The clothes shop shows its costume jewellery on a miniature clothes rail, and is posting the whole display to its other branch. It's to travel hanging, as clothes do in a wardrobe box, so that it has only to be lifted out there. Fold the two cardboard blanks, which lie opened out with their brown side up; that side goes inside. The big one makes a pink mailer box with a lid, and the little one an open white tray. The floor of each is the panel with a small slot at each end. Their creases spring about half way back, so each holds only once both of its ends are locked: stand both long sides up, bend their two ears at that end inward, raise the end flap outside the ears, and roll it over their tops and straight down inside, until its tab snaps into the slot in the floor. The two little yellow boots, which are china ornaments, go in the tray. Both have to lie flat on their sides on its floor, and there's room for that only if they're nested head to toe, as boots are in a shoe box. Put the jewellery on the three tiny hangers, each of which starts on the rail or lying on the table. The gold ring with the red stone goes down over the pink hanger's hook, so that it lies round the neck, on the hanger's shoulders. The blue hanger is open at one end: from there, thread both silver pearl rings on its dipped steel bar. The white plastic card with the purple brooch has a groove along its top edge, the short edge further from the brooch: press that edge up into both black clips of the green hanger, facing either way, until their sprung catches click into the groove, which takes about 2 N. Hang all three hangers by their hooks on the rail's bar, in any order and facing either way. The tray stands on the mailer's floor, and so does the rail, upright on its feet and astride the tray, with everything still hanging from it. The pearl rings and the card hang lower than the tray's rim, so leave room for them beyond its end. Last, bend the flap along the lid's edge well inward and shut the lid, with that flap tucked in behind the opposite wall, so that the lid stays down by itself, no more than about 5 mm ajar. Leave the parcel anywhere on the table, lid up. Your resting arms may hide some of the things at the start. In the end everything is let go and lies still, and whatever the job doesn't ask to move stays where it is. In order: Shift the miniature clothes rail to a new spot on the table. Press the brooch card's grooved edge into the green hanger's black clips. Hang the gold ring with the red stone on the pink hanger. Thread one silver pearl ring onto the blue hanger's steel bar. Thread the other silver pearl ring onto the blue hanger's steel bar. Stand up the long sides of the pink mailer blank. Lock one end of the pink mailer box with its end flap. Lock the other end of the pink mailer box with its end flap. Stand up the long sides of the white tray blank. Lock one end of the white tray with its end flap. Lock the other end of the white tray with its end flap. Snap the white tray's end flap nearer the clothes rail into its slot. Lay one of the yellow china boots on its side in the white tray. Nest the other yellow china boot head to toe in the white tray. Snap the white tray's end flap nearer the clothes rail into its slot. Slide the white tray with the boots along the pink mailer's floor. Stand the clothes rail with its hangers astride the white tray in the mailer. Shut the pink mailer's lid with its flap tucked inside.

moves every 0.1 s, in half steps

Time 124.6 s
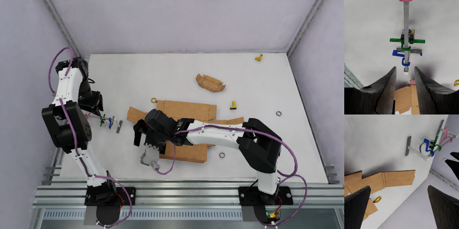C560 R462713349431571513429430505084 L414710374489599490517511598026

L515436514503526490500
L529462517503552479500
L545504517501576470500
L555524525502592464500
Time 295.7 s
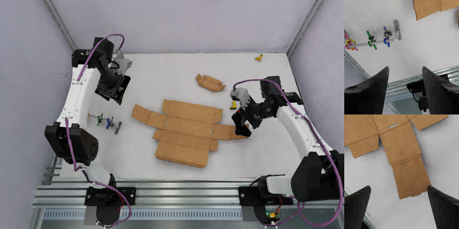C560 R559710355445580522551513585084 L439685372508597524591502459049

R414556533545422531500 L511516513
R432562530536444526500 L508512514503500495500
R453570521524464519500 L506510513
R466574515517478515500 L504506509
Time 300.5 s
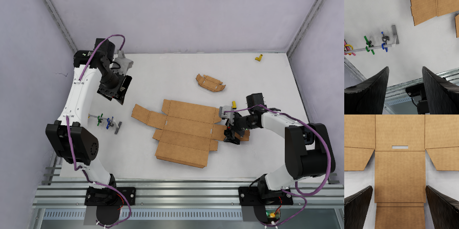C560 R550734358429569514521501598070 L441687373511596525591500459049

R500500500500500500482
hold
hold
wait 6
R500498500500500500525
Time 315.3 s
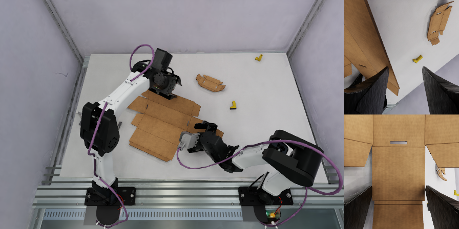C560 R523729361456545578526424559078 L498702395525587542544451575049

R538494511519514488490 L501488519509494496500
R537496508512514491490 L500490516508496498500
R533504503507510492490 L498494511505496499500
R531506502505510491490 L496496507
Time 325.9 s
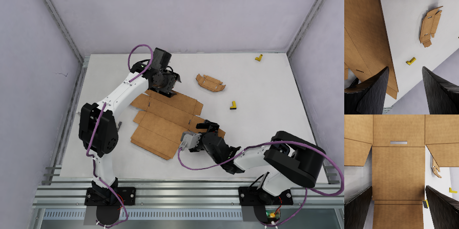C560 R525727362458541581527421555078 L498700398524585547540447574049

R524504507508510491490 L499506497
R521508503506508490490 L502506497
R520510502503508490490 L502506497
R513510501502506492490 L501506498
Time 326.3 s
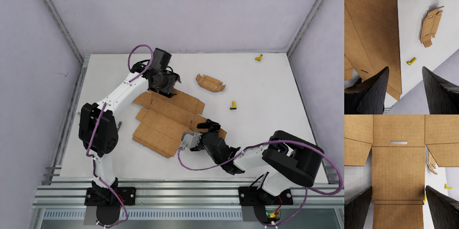C560 R527727362462540583527419551078 L498700398524585547540447575049

R509508501501504494490 L501504498
R505506499
R504504498
R501504498
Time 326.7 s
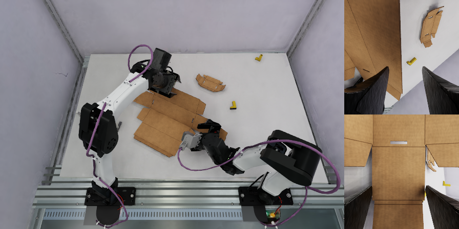C560 R528727363464540584527418550078 L498700397524585547540447575049

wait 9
L501520503496500502500
L502534504493502505500
L501546505492500507500
L503544506492502507500
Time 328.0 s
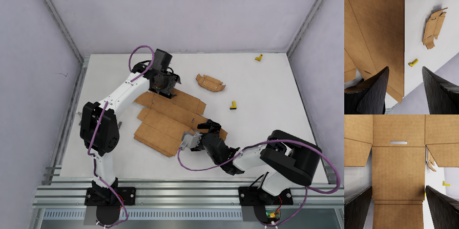C560 R528727363464540584527418550078 L498703398523586545541449576049

L503538506493500505500
L503528506494502503500
L503524506
L504524505496502502500
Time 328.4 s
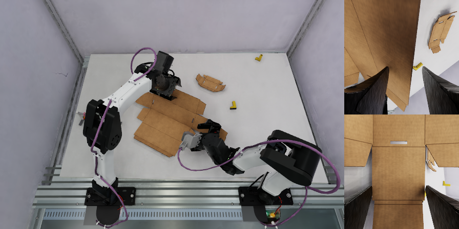C560 R528727363464540584526418550078 L498708398522588542542452577049

L506522506496502502500
L505524507
L504526509495500504500
L505522507
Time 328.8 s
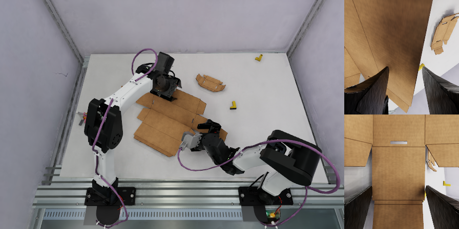C560 R528728362464540584526418550078 L498710398521589541542454578049

L505516507
L502508508
L501504510
L501504510
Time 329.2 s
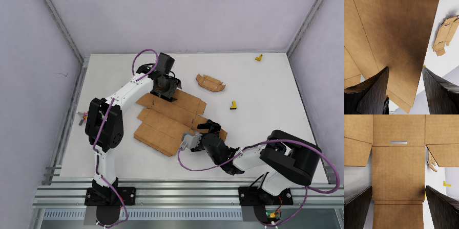C560 R528728362464540584526418551078 L498711398521589540542455579049

L502502508
L502502508
L501500505
L500498504
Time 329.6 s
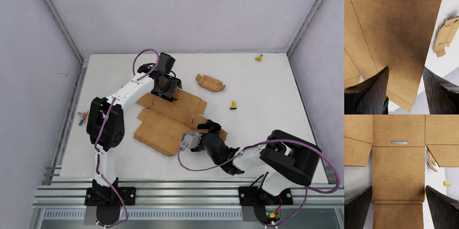C560 R528728362464541584526418551078 L499712398521590539543456579049

L501498503
L500496504
L500496504
L498498503
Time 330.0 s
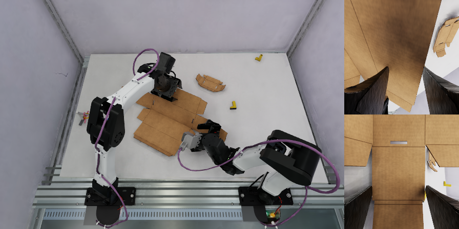C560 R528728362464541584526418551078 L499712398521590539543456579049

L501496503
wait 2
L498498503
L498498503
L497500498503500499515
L495504493503500499515
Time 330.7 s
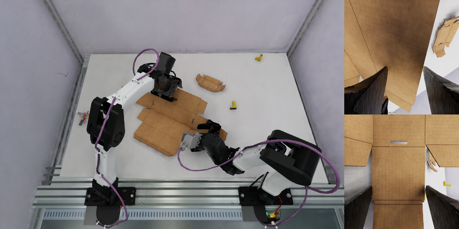C560 R528728362464541584526418551078 L499712399520590539543456579053

L496504491501500498511
L492508482498502499517
L489508475498502499516
L489506475497502501512
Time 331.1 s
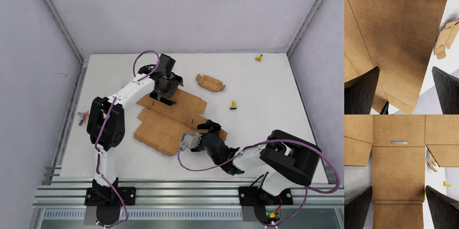C560 R528728362464541584526418551078 L498715398520590540543456579079

L492496479
L496482486
L495480488
L495480488
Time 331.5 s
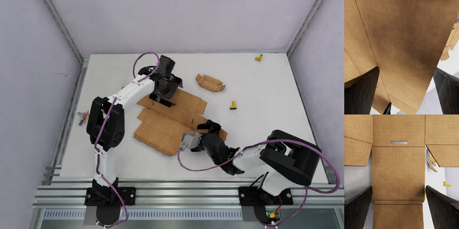C560 R528728362464541584525418551078 L498715398520590539543456579079

L495484488
L497492489
L500504493
L501510494
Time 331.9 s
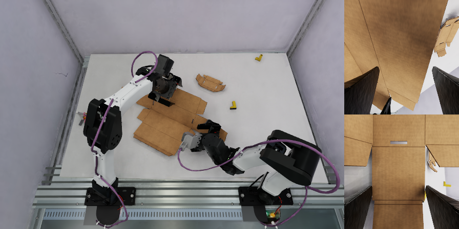C560 R528728362464541584525418551078 L497712397520589541542454578079

L502510497
L502510497
L501508498
L502506497
L501506498
L501506498
L500506500
L500506500
L500506500
L500506500
L500506500
L500506500
L504522505500500500505
L506538510500500500505
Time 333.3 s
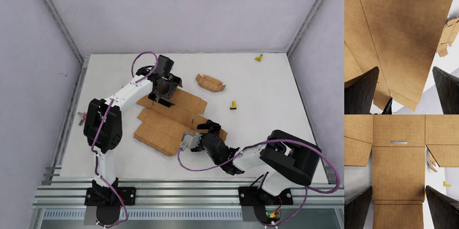C560 R528728362464541584525418551078 L498713396520589540543455578082

L500532500
L495516493
L490494482501500498500
L489476480
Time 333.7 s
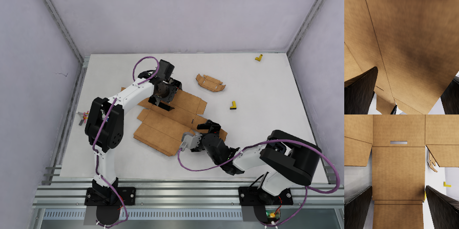C560 R528728362464541584525418551078 L497719395520590539544457579084

L484468472
L481468468
L483470469
L486476476
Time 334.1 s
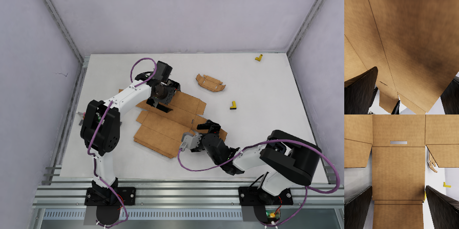C560 R528728362463541583525418551078 L496717393520590539543456579084

L487478479
L487478479499500502500
L486478476
L484478472
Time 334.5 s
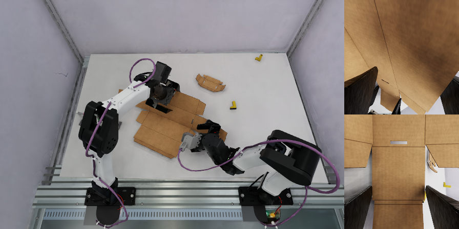C560 R528728362463541583525418551078 L495716391520590539543456579084

L485478475
L487480479
L490482482
L491484483
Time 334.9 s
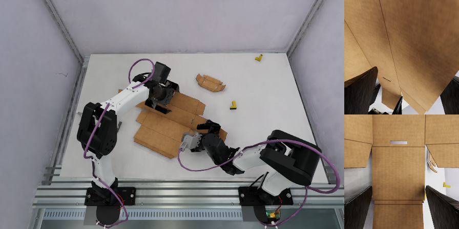C560 R528728362463541584525418551078 L494715390520590539543456579084

L490484485
L490484485
L492486486
L494488490
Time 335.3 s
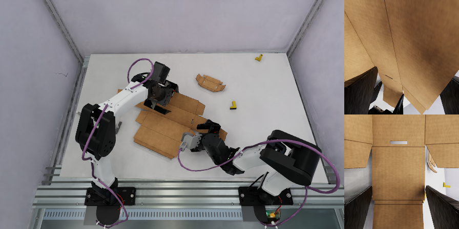C560 R528728362463540584525418551078 L493714388520590539543457579084

L498494496
hold
hold
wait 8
R503504502487500506490 L503506506500498500492
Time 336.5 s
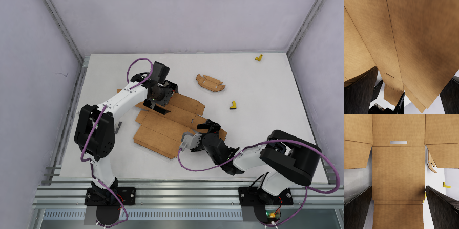C560 R528728362463540584525418551078 L493713388520590538544457579084

R506506506477500512490 L504510509497498501492
R505508507468498516490 L506514513497498501489
R501508514463498520490 L506518517496498502494
R496508514459496522490 L509520519495500501490
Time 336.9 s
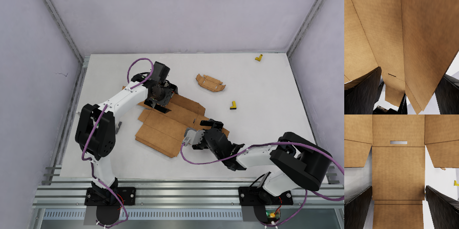C560 R530728363463547580530425558078 L493714388520590538544457579073

R491510511457494526490 L511520520494498503493
R489510507457494526490 L509522517493500505487
R488512505456494528490 L507524511491500504491
R487514502456494528490 L503526506490498506485
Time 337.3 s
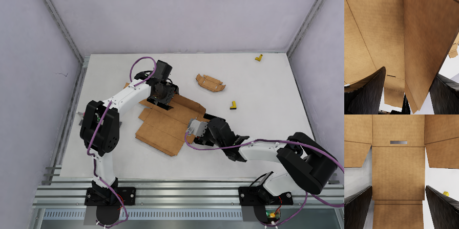C560 R531730365459557571537439570078 L495716391519591537544458580059

R489512503455492529490 L501528503487498506491
R487510502455492529490 L502526504487500506485
R489510503455494529490 L500526504486498508491
R486514501456494528490 L500528500483500509484
